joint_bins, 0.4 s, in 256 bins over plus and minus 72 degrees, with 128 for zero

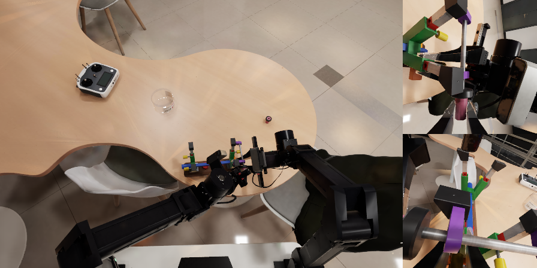R joints 3 103 62 -32 -74 -89, 332 -121 125, -1 97 -25, 97 7 22, 16. L joints -61 98 67 2 -6 -74, 280 -133 170, 51 -69 -50, 5 -56 82, 14. Camera 48 6 877, 48 -1 -88, -3 -100 -1

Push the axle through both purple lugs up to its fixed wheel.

128 128 128 128 128 128 14 131 130 130 128 130 129 0
